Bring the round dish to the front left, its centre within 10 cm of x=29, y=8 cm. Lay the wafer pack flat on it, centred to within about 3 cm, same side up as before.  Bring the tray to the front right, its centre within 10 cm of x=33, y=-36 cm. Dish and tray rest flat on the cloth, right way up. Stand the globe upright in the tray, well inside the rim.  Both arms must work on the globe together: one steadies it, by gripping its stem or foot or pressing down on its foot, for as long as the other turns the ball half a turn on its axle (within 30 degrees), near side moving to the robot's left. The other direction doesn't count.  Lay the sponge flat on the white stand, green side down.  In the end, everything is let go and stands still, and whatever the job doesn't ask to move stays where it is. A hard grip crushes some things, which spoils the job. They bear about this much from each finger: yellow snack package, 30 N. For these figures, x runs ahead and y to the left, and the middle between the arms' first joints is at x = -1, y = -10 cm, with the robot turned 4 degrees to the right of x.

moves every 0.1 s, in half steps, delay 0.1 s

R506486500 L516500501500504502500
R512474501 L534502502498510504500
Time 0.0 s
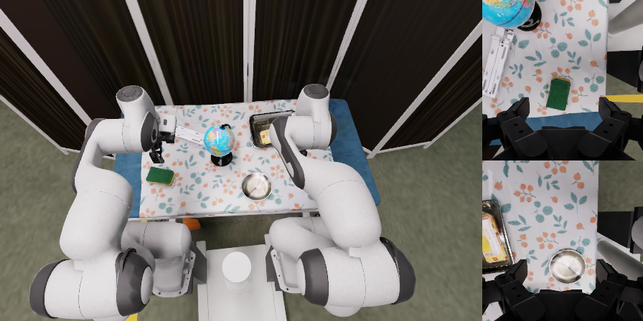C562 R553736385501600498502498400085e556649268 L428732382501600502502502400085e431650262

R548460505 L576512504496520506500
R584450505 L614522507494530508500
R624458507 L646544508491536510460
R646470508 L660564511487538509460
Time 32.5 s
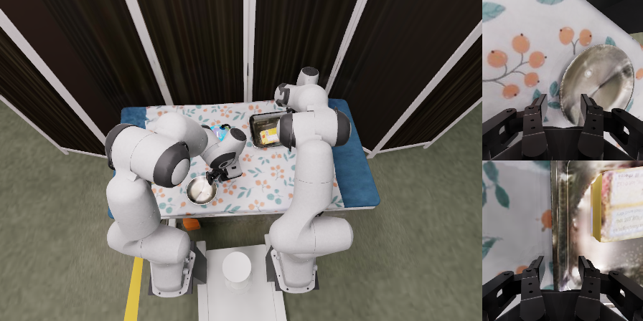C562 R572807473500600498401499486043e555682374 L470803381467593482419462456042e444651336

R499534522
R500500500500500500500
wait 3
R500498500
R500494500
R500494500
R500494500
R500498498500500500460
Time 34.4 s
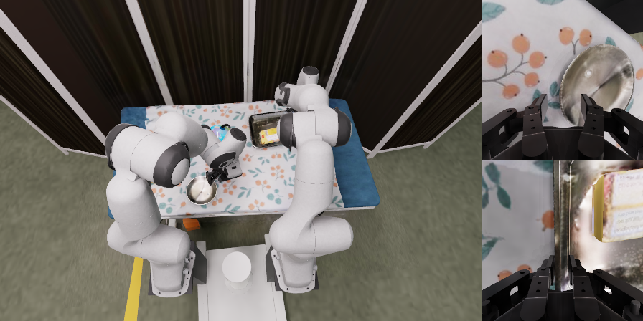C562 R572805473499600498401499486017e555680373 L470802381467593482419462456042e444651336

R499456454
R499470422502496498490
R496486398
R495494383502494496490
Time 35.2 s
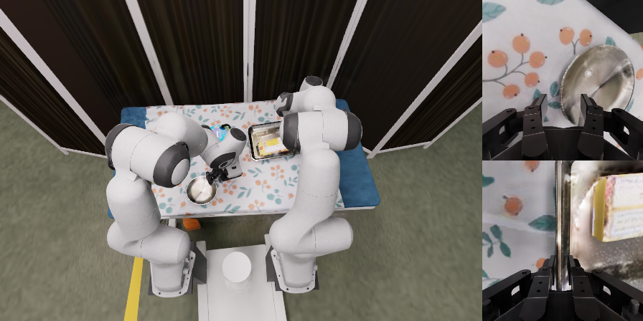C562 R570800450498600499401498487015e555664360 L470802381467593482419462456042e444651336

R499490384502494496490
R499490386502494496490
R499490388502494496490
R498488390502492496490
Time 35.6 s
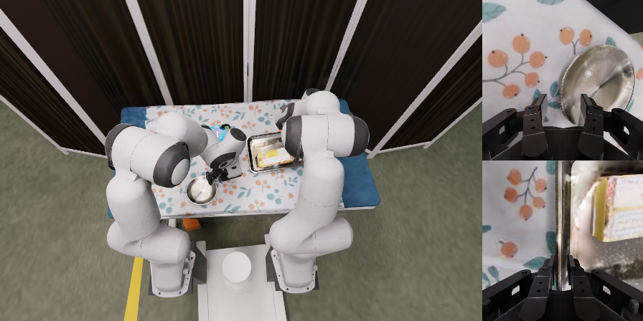C562 R570800435498600498401498487014e555658353 L470803381467593482418462456042e444651336

R499496412504492496490
R500502434504492496490
R502512466504492496490
R502522494504494496490
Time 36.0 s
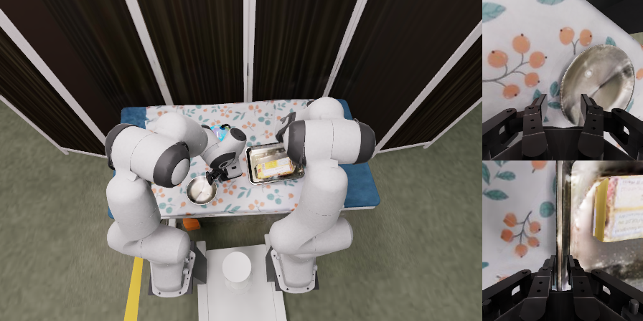C562 R569800421498600498401498487014e555653346 L470803381467593482418462456042e444651336

R503518510504494496490
R503514516502494496490
R503514516502494496528
R503514516502494496528
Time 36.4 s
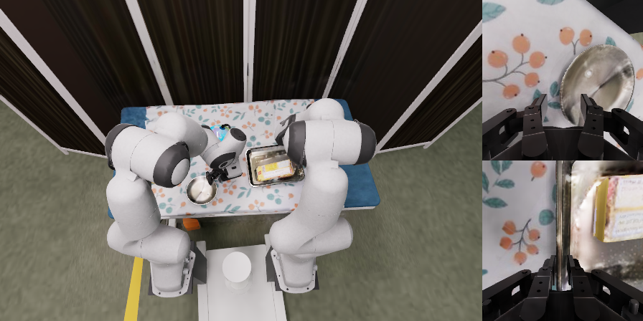C562 R569801419498600498401498487014e555653345 L470803381467593482418462456042e444651336

R503514516502494496528
R503514516502494496517
R503514514
R505510512
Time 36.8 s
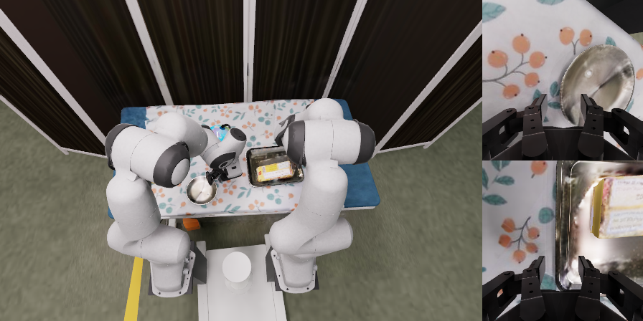C562 R568802420499600499401499485042e555653346 L470803381467593482418462456042e444651336

R507506512
R507500510
R506498508
R502496502
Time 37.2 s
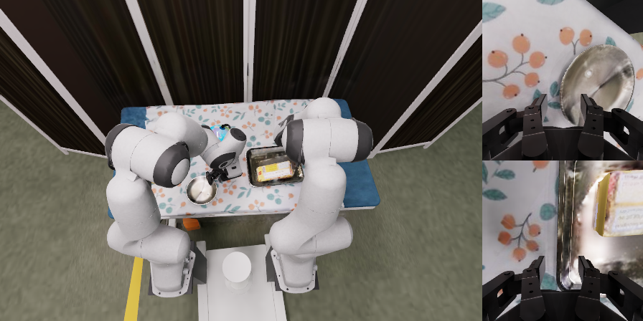C562 R569803421500600500401500484042e554654348 L470803381467593482418462456042e444651336

hold
R498498496
R498498496
R498498496
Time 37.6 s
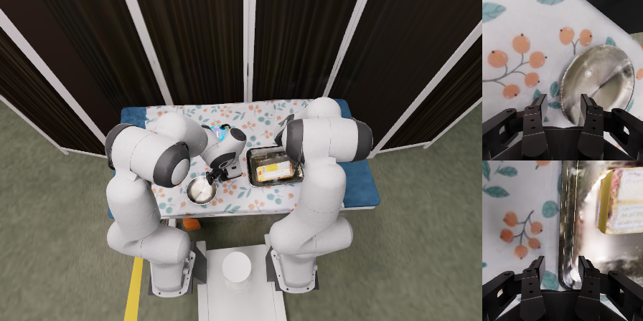C562 R569803422500600500401500484042e554654348 L470803381467593482418462456042e444651336

R498498496
R498498496
R498498496
R498498496
R498498496
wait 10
R498474500502508506500 L510470501502494500500
R498450500501516510500 L518440503506488498500
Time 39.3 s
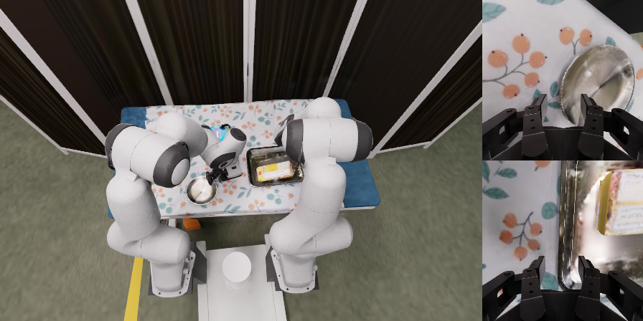C562 R569803421500600499401500484042e555654348 L470802381467593482418462456042e444651335

R496444504505536524500 L559422511516466497540
R498444506506554538500 L593410517524446495540
R497452510503564548518 L627422521528432496540
R499462512501566552518 L651440525526426496530
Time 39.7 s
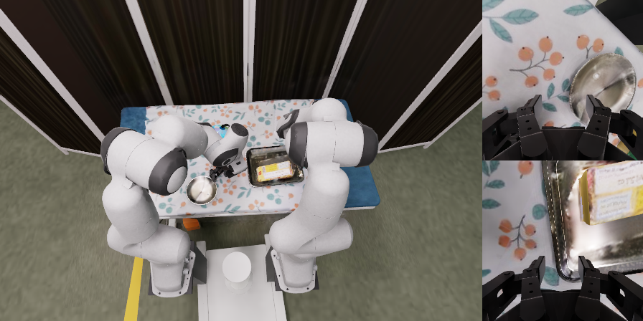C562 R568797422489599501401489504043e556651343 L478795384473595486426470440061e444649330

R499468520497566554515 L665464526524422493518
R496472530495566554500 L669482526521420491507
R494474536491564556500 L673500528517418487500
R492476542489566555500 L676514532513418485500
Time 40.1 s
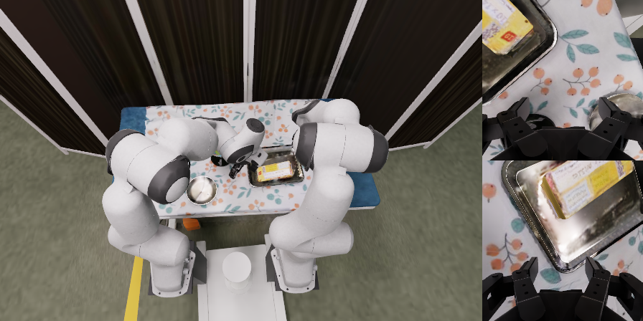C562 R568790422462592506417463541059e561650340 L502786389482598495457488410085e448649328

R493480546483566557500 L678530536511416483500
R495486548477564557500 L678540538509416480500
R499494550473562559500 L660554537507422482500
R501500554468560560500 L640566534505428484500
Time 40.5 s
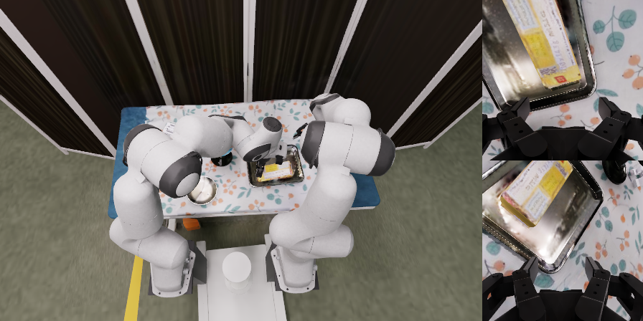C562 R566784424440580511447451569059e566651342 L526787393494600500495500400085e455654335

R505504556464556560500 L603564526501446488500
R507504558462554562500 L575560520500460492500
R506506562460550562500 L545542515498474496500
R506506562458548562500 L529526512498484498500
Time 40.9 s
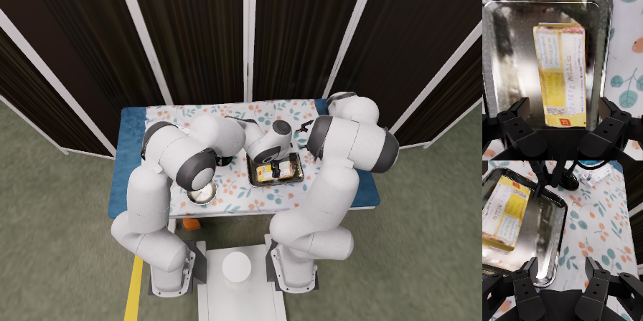C562 R565782427425564514479456587059e570655347 L536794395499600501516501401085e461660340

R508512565456544564500 L521514509498490500500
R508516565454542563500 L520508507498494500500
R511524559456536560500 L520508505498494500500
R511530553461530556500 L520508503498494500500
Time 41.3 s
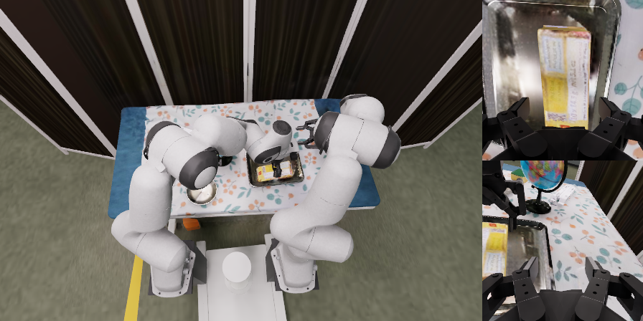C562 R564780431412543517508479597059e577662354 L537796397500600501519501402085e462661342

R509530547471522544500 L518510501
R509528545482518535500 L514510499
R510520543493514522500 L506508498
R508512541499512514500e513534525 L500504500
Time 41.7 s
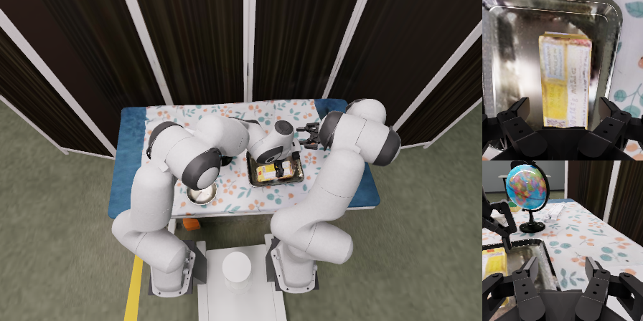C562 R564784433406528518519501598059e583671360 L540797397501600500522500402085e464662342

R508506537504510508500e507524518 L496498500
R508504535506510506500 L494496500
R510508533506508504500 L496494498
R510510531506508504500 L496494498
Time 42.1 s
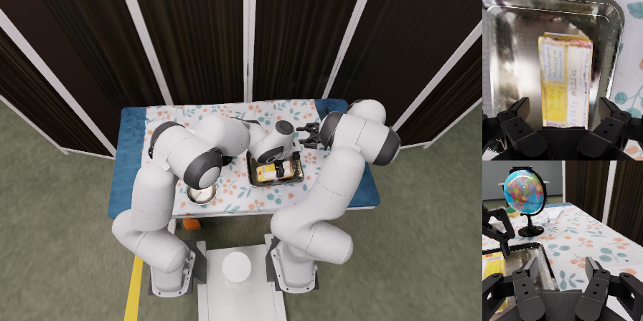C562 R564783434405526519520502598059e584672361 L540797397500600500522500402085e465663343

R509512525504506502500 L496494498
R505514516 L496494498
R502510508 L496494498
R498506502 L496494498
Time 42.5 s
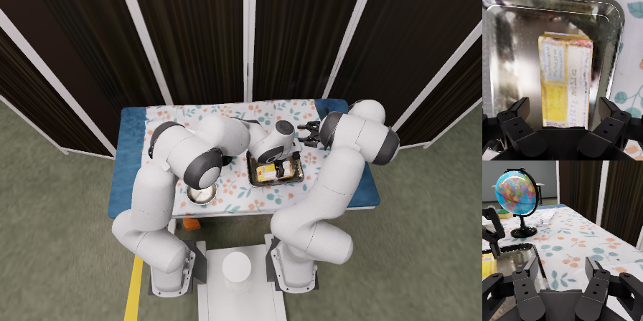C562 R565784438406524523524502597059e584674362 L540797397500600500522500402085e465663343

L496494498
R500496498 L496494498
R500494498 L496496498
R500496498 L498496498
